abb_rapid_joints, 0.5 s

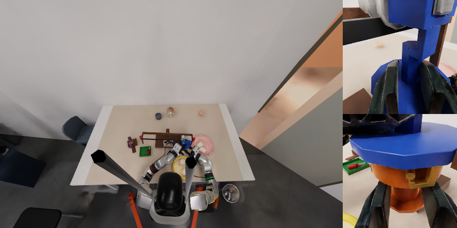R joints -28 -41 14 8 46 5 42, 364 -94 120, 60 80 -5, 80 -60 -4, 32. L joints -50 19 -38 -12 -41 28 19, 367 -90 190, 75 -67 -1, -67 -74 -5, 20. Camera -71 -6 1077, 63 2 -78, 3 -100 0
T_ROB_R: MoveAbsJ [-27.7,-40.8,13.5,7.8,45.6,4.6,41.7], vmax, fine, tool0;
T_ROB_R: g_MoveTo 31.6;
T_ROB_L: MoveAbsJ [-50.0,18.6,-37.7,-12.3,-41.0,28.0,19.4], vmax, fine, tool0;
T_ROB_L: g_MoveTo 20.2;

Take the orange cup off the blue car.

T_ROB_R: MoveAbsJ [-20.5,-39.1,13.3,-7.6,44.5,10.1,19.8], vmax, fine, tool0;
T_ROB_R: g_MoveTo 0.5;
T_ROB_L: MoveAbsJ [-49.0,19.0,-38.2,-11.5,-41.6,29.4,19.6], vmax, fine, tool0;
T_ROB_L: g_MoveTo 0.0;
